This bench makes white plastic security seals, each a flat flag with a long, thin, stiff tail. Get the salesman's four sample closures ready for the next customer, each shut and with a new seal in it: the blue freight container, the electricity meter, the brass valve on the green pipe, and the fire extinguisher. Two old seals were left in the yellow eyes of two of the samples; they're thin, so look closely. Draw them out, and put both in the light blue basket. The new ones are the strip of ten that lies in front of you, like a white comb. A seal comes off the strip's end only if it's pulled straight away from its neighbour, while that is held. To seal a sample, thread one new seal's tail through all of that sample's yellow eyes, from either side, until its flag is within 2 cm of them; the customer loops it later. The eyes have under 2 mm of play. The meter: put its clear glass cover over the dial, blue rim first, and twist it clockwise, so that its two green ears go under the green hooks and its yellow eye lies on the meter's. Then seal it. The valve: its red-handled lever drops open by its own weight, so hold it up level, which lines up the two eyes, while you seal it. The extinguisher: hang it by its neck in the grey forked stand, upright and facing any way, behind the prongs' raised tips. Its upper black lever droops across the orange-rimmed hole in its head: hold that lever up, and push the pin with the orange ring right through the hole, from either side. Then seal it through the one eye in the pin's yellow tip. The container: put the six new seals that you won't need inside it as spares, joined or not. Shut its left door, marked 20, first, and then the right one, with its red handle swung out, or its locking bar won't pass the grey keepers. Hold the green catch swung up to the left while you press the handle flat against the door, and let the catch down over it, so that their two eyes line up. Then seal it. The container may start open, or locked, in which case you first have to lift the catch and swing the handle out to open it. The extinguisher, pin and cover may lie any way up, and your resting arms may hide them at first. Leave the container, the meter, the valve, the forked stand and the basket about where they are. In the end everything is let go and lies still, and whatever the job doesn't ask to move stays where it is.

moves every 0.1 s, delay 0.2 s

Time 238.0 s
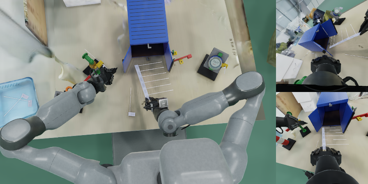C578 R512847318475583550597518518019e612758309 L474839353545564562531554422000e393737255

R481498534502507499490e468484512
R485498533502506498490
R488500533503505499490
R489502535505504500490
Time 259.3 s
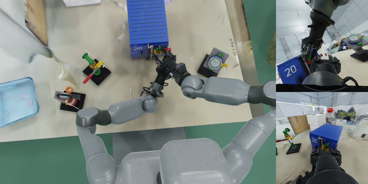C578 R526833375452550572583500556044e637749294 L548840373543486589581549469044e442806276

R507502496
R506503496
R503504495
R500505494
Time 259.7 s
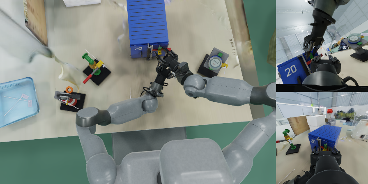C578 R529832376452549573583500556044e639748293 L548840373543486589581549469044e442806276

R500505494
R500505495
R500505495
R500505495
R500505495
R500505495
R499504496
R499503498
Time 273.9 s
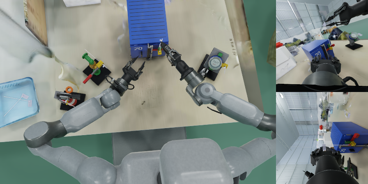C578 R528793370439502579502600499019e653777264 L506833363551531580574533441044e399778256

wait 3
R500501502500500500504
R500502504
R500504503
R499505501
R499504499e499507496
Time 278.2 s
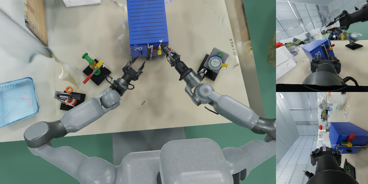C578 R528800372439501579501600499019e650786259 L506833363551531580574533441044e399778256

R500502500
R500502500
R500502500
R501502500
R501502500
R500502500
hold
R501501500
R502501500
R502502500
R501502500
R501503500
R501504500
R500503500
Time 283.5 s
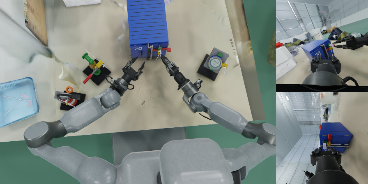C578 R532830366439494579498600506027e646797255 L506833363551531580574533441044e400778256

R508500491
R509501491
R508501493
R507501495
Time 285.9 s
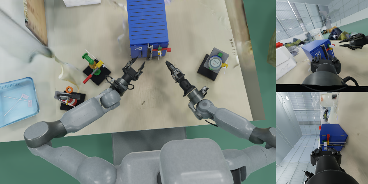C578 R538830359439495579499600506027e651792250 L506833363551531580574533441044e400778256

done
